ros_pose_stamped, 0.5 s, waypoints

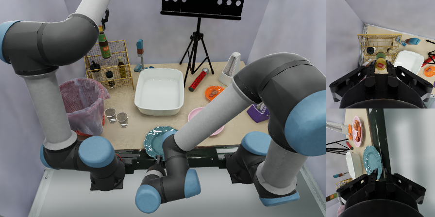R 8 74 64, 72 -14 -68, -67 13 -73, 22. L 625 358 386, 0 0 -100, 19 -98 0, 31. Camera -386 72 867, 67 -3 -75, -5 -100 -1
right_pose: {position: {x: 0.0077, y: 0.0736, z: 0.0644}, orientation: {x: -0.584, y: 0.708, z: -0.307, w: 0.253}}
right_gripper: {position: 0.0222}
left_pose: {position: {x: 0.6250, y: 0.3581, z: 0.3861}, orientation: {x: -0.995, y: -0.096, z: -0.001, w: 0.000}}
left_gripper: {position: 0.0308}

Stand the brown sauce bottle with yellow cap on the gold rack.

right_gripper: {position: 0.0221}
left_pose: {position: {x: 0.6336, y: 0.3637, z: 0.3085}, orientation: {x: -0.995, y: -0.097, z: 0.001, w: 0.002}}
left_gripper: {position: 0.0000}
